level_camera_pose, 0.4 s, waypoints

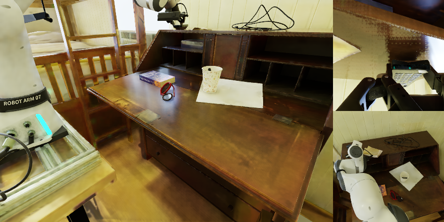R 74 31 1213, 29 69 66, -92 1 40, 52. Camera 299, -1 49 87, 100 3 0
R519508553529569566408501540052

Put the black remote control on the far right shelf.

R519508553529569566408500540011
